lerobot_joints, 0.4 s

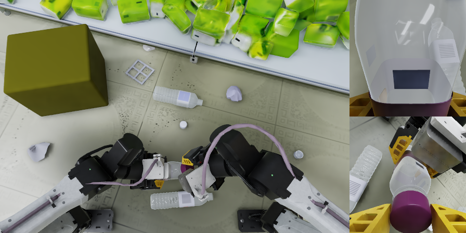R joints 47 67 61 -48 -27 -70, 145 -39 224, 2 70 -71, 80 42 43, 36. L joints -46 67 42 -31 29 34, 144 46 139, 0 -69 -73, -100 -1 1, 46. Camera 58 -1 893, 34 0 -94, 0 -100 0
{"right_j1.pos": 47.4, "right_j2.pos": 66.7, "right_j3.pos": 60.6, "right_j4.pos": -47.6, "right_j5.pos": -26.8, "right_j6.pos": -69.5, "right_grip.pos": 38, "left_j1.pos": -46.3, "left_j2.pos": 67.2, "left_j3.pos": 42.4, "left_j4.pos": -30.9, "left_j5.pos": 28.8, "left_j6.pos": 33.9, "left_grip.pos": 49}

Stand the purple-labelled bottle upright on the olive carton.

{"right_j1.pos": 47.5, "right_j2.pos": 68.4, "right_j3.pos": 61.0, "right_j4.pos": -47.5, "right_j5.pos": -28.2, "right_j6.pos": -5.9, "right_grip.pos": 31, "left_j1.pos": -46.2, "left_j2.pos": 66.8, "left_j3.pos": 42.1, "left_j4.pos": -30.3, "left_j5.pos": 29.2, "left_j6.pos": 33.9, "left_grip.pos": 19}
